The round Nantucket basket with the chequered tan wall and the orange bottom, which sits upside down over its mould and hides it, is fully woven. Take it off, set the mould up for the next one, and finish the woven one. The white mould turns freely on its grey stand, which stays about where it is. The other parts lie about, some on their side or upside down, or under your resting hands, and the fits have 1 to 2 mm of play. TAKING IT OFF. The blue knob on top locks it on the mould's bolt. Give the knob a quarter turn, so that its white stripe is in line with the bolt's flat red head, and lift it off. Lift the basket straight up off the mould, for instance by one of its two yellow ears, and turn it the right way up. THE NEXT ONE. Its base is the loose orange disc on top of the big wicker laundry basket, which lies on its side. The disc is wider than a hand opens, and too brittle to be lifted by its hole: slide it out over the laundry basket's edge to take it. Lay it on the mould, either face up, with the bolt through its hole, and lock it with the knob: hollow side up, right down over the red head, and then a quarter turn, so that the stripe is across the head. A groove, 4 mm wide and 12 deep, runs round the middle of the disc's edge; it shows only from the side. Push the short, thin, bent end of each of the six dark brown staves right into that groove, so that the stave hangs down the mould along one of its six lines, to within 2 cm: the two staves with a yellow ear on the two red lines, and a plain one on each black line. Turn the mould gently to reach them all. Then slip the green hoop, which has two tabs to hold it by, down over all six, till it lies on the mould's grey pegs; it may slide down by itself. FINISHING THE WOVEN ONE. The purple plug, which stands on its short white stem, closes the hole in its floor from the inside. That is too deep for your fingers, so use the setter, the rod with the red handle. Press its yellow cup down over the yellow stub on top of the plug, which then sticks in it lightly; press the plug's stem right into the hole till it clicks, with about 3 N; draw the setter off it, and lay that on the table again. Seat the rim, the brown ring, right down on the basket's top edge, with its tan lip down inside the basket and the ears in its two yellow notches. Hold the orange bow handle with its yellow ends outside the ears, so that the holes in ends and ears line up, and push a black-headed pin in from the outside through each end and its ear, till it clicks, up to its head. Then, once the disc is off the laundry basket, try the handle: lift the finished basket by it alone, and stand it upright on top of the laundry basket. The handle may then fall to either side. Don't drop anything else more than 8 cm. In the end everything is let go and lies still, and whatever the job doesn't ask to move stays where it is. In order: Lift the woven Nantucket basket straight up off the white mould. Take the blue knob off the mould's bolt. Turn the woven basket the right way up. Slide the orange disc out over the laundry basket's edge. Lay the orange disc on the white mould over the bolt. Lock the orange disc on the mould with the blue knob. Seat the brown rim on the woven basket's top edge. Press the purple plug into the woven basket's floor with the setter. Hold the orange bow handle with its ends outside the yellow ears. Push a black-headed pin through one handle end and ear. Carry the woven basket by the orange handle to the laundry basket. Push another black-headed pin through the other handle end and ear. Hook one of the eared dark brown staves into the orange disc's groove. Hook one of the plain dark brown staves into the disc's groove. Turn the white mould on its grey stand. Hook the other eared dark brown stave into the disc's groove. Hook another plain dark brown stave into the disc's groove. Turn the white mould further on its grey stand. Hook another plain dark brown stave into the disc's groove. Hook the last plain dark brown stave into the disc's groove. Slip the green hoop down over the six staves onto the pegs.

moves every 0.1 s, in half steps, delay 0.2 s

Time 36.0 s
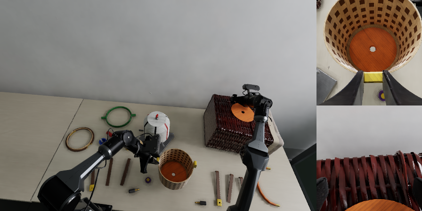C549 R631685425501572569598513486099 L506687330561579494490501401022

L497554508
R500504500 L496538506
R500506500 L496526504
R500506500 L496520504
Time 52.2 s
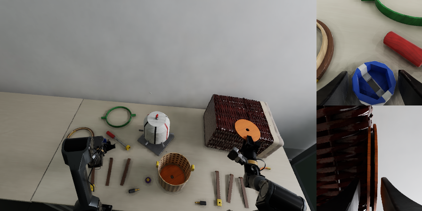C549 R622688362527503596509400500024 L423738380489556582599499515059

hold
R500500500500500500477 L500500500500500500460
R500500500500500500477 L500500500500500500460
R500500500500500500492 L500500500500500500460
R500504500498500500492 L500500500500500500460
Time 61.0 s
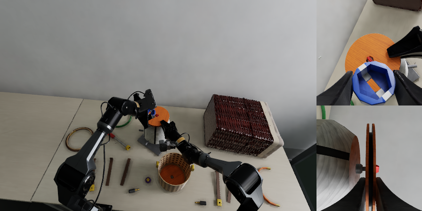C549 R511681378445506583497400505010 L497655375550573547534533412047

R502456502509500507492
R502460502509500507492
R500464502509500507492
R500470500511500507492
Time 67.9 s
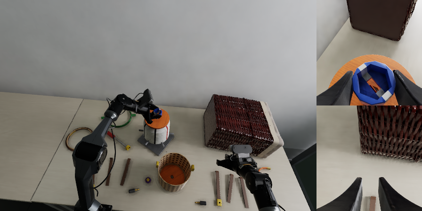C549 R590686335500571570600505496018 L506673389580557521526499403047

R501522488490500499500
R499520490492498499500
R497520490492498499500
R499516492492498499500
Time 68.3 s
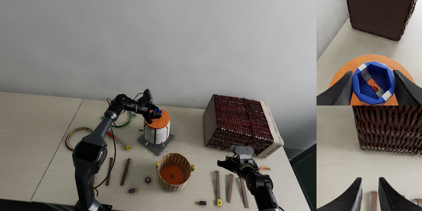C549 R590686334500573569599507492018 L506673389580557521526499403047

R500512494494498500500
R500508496
hold
hold
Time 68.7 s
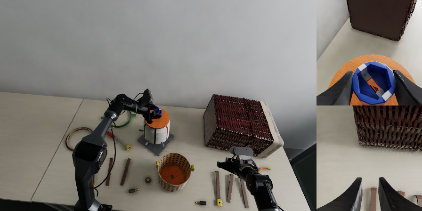C549 R591688333500575567600506492018 L506673389580557521526499403046

hold
hold
L498502502
L496504504
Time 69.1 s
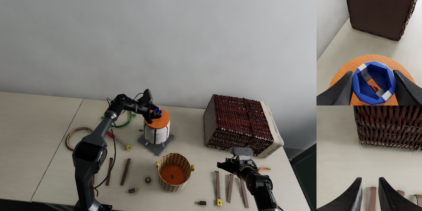C549 R590689332500575566600506493018 L506673389580557521526499403046

L496504504
L496502502
L496502502
L498504502
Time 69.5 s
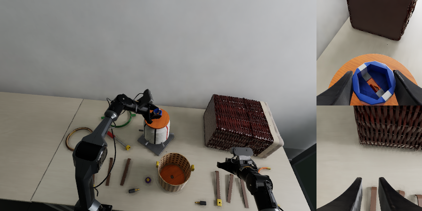C549 R590689332500575566600507493018 L506674389580557521526499403047

L498510502
L498516500
L498518500
L498518500
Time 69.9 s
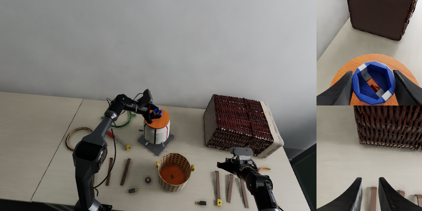C549 R590689332500575566600507493018 L506674389580557521526499403047

L498520500
L498522502
L500500500
L500500500500500500490
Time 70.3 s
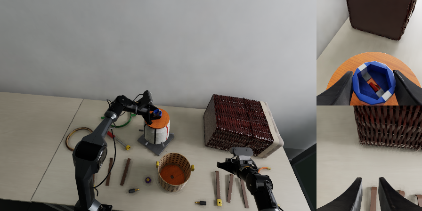C549 R590689332500575566600507493018 L506676389580556520525499403047

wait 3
L500504500
L498504498
L498506498
L498510498
L498512496
L500514496
L500514498
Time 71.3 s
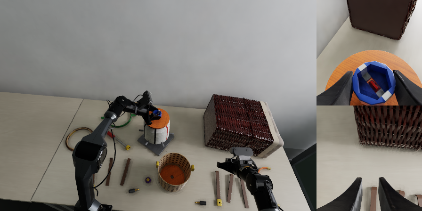C549 R590689332500575566600507493018 L506677389580556521526499403047

L502510498
L502512498
L502516498
L502514498
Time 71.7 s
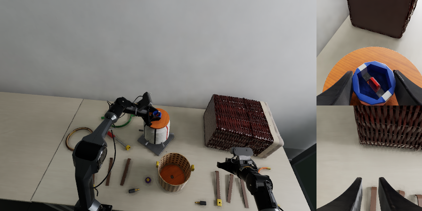C549 R590689332500575566600507493018 L506679389580556521526499403047

L502512498
L502510498
L502506498
L502506498
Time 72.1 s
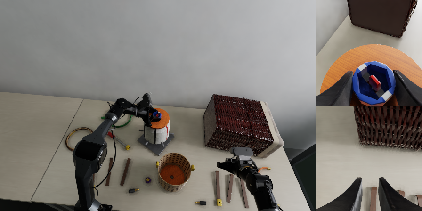C549 R590689332500575566600507493018 L506680389580556521526499403047

L500504498
L500504496
L500504496
L500504498
L500502498
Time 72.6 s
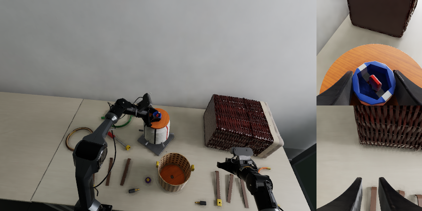C549 R590689332500575566600507493018 L506681389580556521526499403047

L500502496
L500502498
L500504498
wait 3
L500502500500492500490
L500502502500484500490
L500502502498468500490
L500502502498454500490
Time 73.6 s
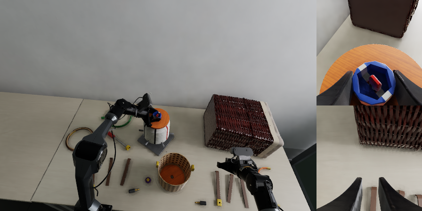C549 R590689332500575566600507493018 L506681389580555523527500404047

L498502502496442500490
L498502502498436500490
L498498500498440500490
L496496500500446500490
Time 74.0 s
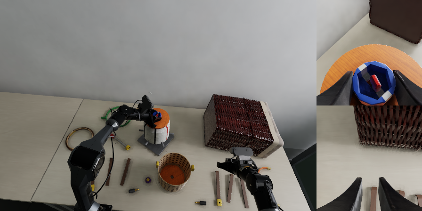C549 R590689332500575566600507493018 L506681390571556543552500414047

L498496500500456498490
L498496500500462498490
L498496500500470498490
L500496500502474498490
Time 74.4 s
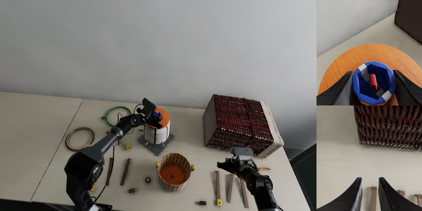C549 R590689332500575566600507493018 L506681389555556561574499433047

L500496500502476498490
L500498500500478498490
L500498498500478500490
L500498498500476500490
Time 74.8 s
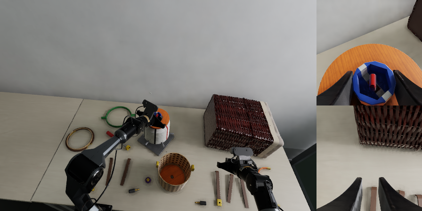C549 R590689332500575566600507493018 L506681389545556569584500445047

L500500498498468500490
L498500500498462500490
L496498504498452500490
L493498509500442500490
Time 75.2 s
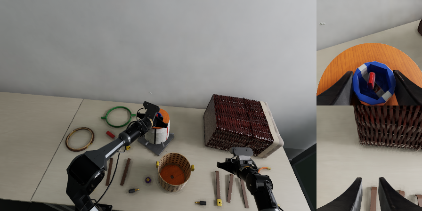C549 R590689332500575566600507493018 L506681388535556575591499458047

L491496509502436500490
L491496509504432498490
L491496507504432498490
L490496505502434498490
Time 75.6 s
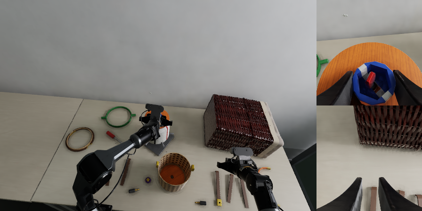C549 R590689332500575566600507493018 L506681388510557582599500487047

L492496503502448500490
L492496501502462500490
L494496500502478500490
L496496500502488500490
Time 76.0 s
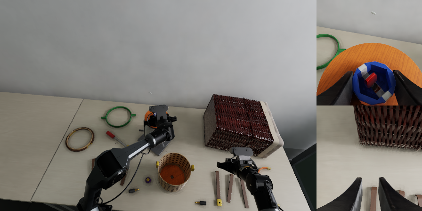C549 R590689332500575566600507493018 L506681389484556581598500520047

L496496502502494500490
L496496502
L496496502
L496496502
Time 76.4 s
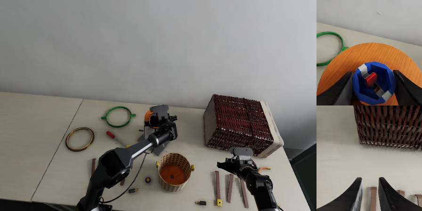C549 R590689332500575566600507493018 L506681388479556580597500525047

L498496502
L498496502
hold
hold
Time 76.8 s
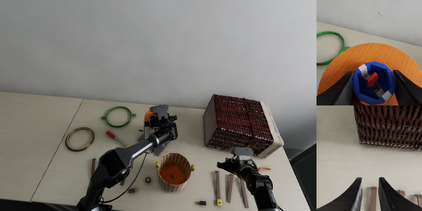C549 R590689332500575566600507493018 L505681389478556580596500527047

hold
L500500502
L500502504
L500502504500500500516
L500502504498500500516
L502502502498502500513
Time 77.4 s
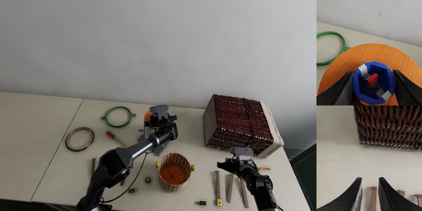C549 R590689332500575566600507493018 L505681389478556580596500527047

L502496502
L500492500
L502494500
L500494502
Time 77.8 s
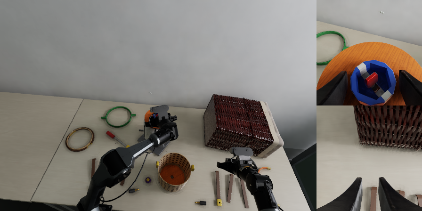C549 R590689332500575566600507493018 L505682389477556580596501527061

L500482502500502496500
L498470504500502494500
L485452513495508486487
L472438522488512479487
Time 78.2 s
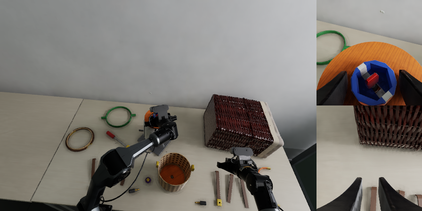C549 R590689332500575566600507493018 L505681389477557579596501527061

L450450532484514477488
L439466537482516477494
L448484530486514481500
L448502526487510487495
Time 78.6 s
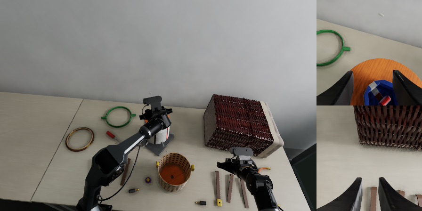C549 R590689332500575566600507493018 L499674393486565575597493524045

L444518523487508491495
L443528521485506493500
L437536519486504495495
L435538517486502497495
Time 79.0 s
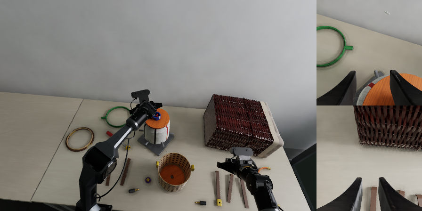C549 R590689332500575566600507493018 L488674398494572569597488521040

L439538515488502497500
L439540513488500497500
L437542511488500497500
L439542509488498497500
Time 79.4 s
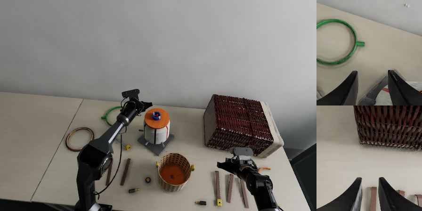C549 R590689332500575566600507493018 L476680401495578562597488523035

L438546507488498499500
L436550507488498499500
L440552507488498499500
L436556505488498499500
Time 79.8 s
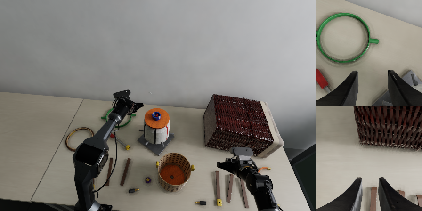C549 R590689332500575566600507493018 L464686402494582556596489526035

L436558501488496499500
L438556501488496499500
L438556499488496499500
L436556497488496499500
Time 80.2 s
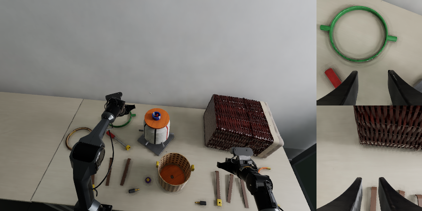C549 R590689332500575566600507493018 L453694403493586550595491529035

L437554495488496497500
L435556493488496497500
L435556491488496499500
L439556489490496499500
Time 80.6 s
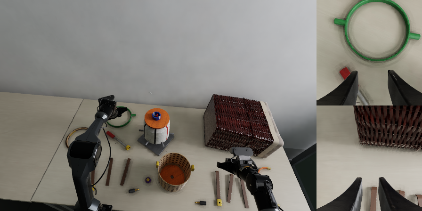C549 R590689332500575566600507493018 L441701402492590544594493533035

L437556487490496499500
L437556485490496499500
L439554485490496499500
L438556481488496499500
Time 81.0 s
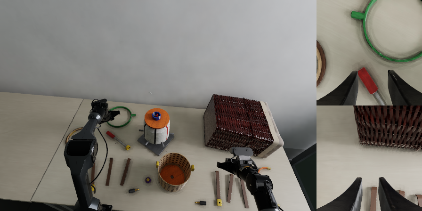C549 R590689332500575566600507493018 L430709400491592538593495536035

L436556479488496499500
L438554477488496499500
L446550478490496499500
L456544479492496499500
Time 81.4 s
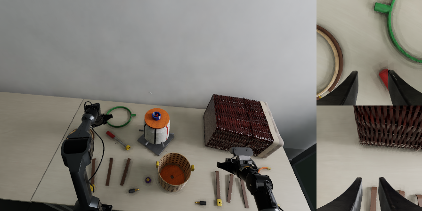C549 R590689332500575566600507493018 L418716397490594531592497539035

L467538483494498498500
L473532486
L479528488496498498500
L485524491
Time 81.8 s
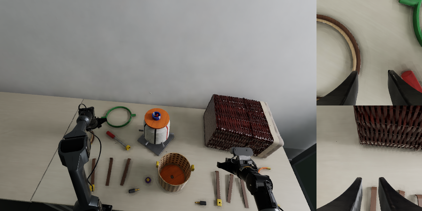C549 R590689332500575566600507493018 L410722393489596526591499541035

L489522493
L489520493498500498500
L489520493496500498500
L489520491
